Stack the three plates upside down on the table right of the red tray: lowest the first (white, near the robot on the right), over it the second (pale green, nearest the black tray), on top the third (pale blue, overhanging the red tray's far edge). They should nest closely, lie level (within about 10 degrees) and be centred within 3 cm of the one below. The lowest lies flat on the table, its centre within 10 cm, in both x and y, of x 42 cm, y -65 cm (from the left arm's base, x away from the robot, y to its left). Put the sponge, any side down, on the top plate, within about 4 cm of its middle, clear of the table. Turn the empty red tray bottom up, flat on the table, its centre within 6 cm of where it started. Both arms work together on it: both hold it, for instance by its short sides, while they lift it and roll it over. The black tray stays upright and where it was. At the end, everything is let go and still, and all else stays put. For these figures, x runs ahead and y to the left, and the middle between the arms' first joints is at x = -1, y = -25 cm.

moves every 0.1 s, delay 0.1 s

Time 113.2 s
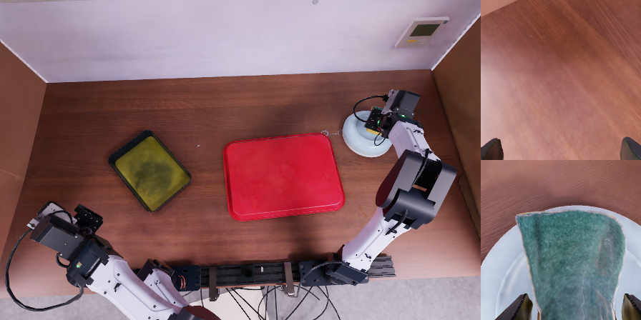C569 R618712367522579557592502462054 L383685277435564541554500584063

R501524496496500502521
R501525496496500502511
R500525495495500502506
R501524495495500502500
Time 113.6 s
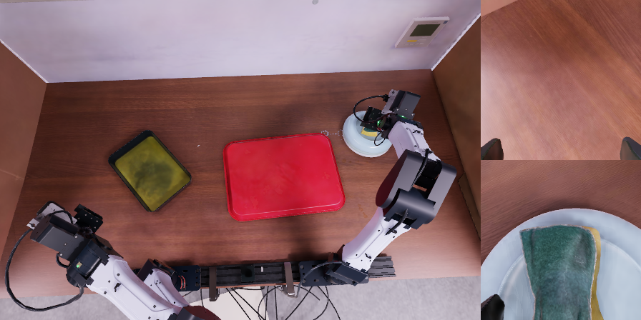C569 R618713367522579557592502462075 L383685277435564541554500584063

R500520496496500502500
R500511498
R500504499
hold
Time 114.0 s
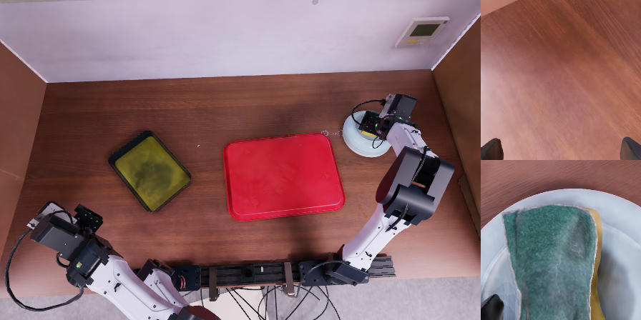C569 R618718366521581554592502461075 L383685277435564541554500584063

hold
R498490497
R497479494
R491457480
R486432470503500499500
R480416455506500497500
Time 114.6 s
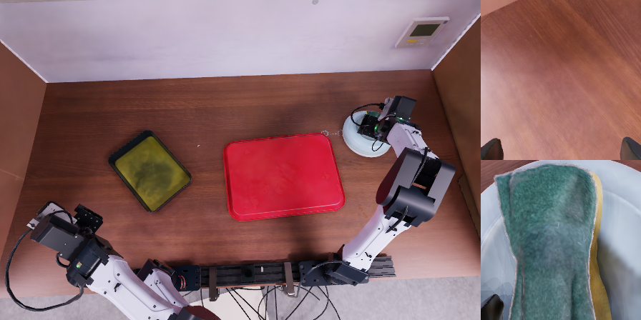C569 R615715358518586547592502461075 L383685277435564541554500584063

R476415446508500496500
R472437434506500497500
R470456431505500498500
R476473444503500499500
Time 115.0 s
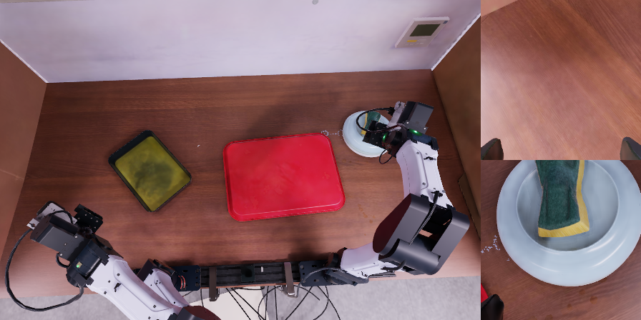C569 R608695341520583552592502461075 L383685277435564541554500584063

R482481459503500499500
R491488479
R495492489
R498492496
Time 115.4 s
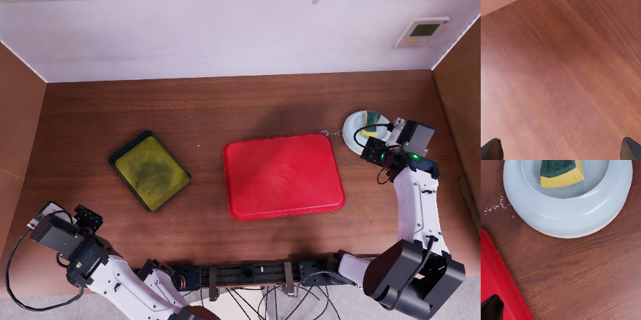C569 R602691328521582553592502461075 L383685277435564541554500584063

R498491496
R498491496
R499491497
R499492498
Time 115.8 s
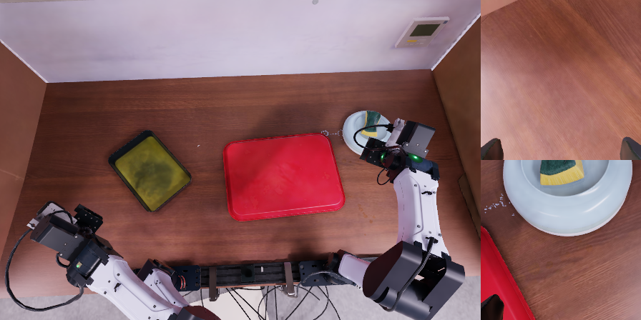C569 R602690327521582553592502461075 L383685277435564541554500584063

R499495499
R499498499
hold
hold
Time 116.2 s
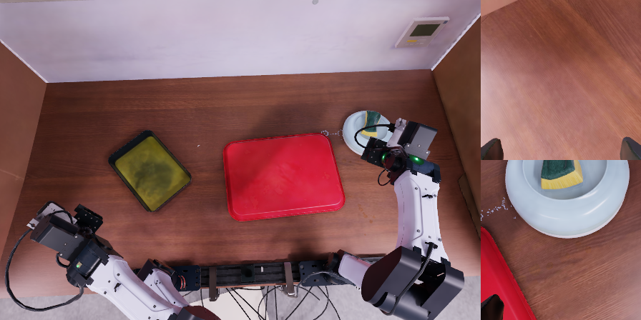C569 R602689327521581554592502461075 L383685277435564541554500584063

hold
hold
hold
hold
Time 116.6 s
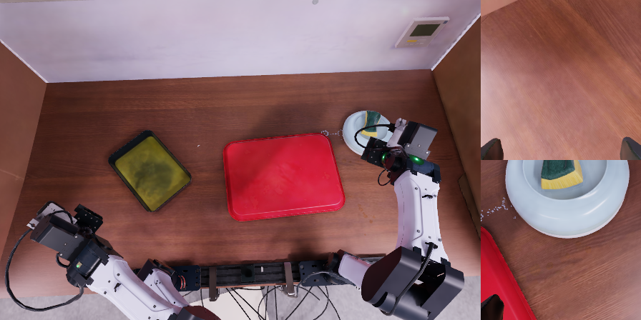C569 R602689327521581554592502461075 L383685277435564541554500584063

hold
hold
hold
hold
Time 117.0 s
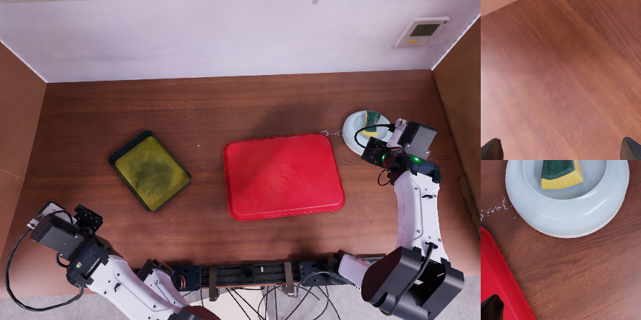C569 R602689327521581554592502461075 L383685277435564541554500584063

hold
hold
hold
hold
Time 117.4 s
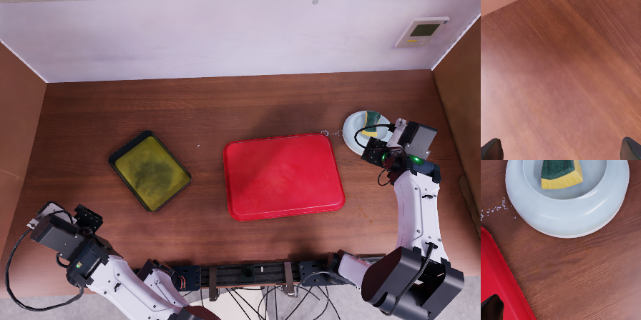C569 R602689327521581554592502461075 L383685277435564541554500584063

done
